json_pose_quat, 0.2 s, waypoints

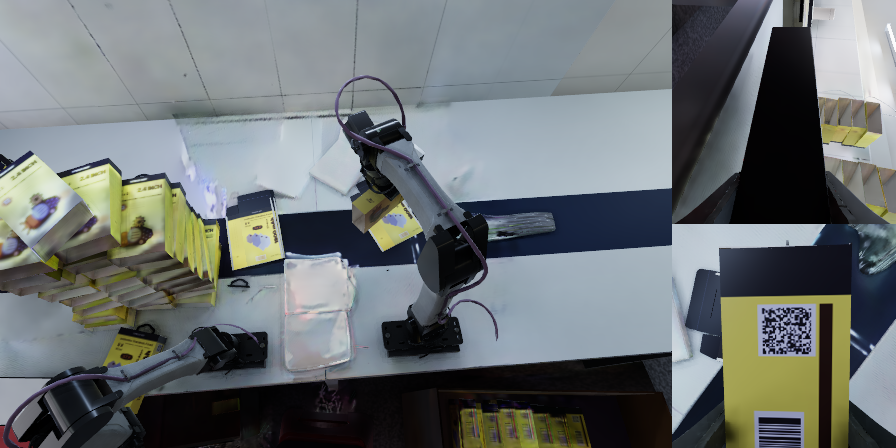R 325 -190 245, 24 -34 -91, -80 -59 1, 44. L -125 629 69, 46 88 -15, 2 16 99, 38. Camera -145 -22 968, 46 -3 -89, -8 -100 -1
{"right": {"position": [0.325, -0.190, 0.245], "rotation": [0.101, 0.873, -0.439, 0.188], "gripper": 0.044}, "left": {"position": [-0.125, 0.629, 0.069], "rotation": [0.174, 0.160, 0.742, 0.628], "gripper": 0.038}}

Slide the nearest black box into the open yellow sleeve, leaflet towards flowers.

{"right": {"rotation": [0.101, 0.873, -0.438, 0.190], "gripper": 0.033}, "left": {"position": [-0.129, 0.632, 0.078], "rotation": [0.158, 0.173, 0.731, 0.641], "gripper": 0.025}}
